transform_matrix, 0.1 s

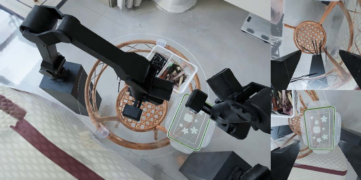R 104 -176 130, 4 16 -99, 1 -99 -16, 86. L 68 43 51, 2 -8 -100, -99 -17 -1, 86. Camera -114 -41 721, 29 17 -94, 51 -86 0
right matrix: 0.999 0.005 0.042 0.104 -0.001 -0.987 0.158 -0.176 0.042 -0.158 -0.987 0.130; gripper: 0.086
left matrix: 0.169 -0.985 0.025 0.068 -0.982 -0.171 -0.083 0.043 0.086 -0.010 -0.996 0.051; gripper: 0.086

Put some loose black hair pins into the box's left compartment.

right matrix: 0.999 0.005 0.043 0.104 -0.002 -0.987 0.158 -0.176 0.043 -0.158 -0.986 0.130
left matrix: 0.151 -0.989 0.006 0.060 -0.988 -0.151 0.020 0.051 -0.019 -0.009 -1.000 0.021
